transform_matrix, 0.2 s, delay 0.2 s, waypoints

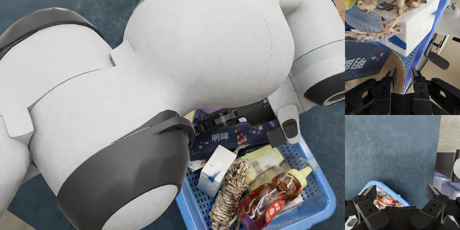R 335 -252 315, 0 -1 -100, -100 -3 0, 85. L 457 93 107, -61 65 -44, -59 0 81, 26. Camera 175 -29 782, 39 23 -89, 51 -86 0
right matrix: 0.029 -1.000 0.000 0.335 -1.000 -0.029 -0.006 -0.252 0.006 0.000 -1.000 0.315; gripper: 0.085
left matrix: -0.526 -0.589 -0.614 0.457 -0.758 -0.003 0.652 0.093 -0.386 0.808 -0.445 0.107; gripper: 0.026

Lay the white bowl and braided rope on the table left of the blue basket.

left matrix: -0.533 -0.588 -0.609 0.453 -0.760 0.015 0.650 0.098 -0.373 0.809 -0.454 0.108
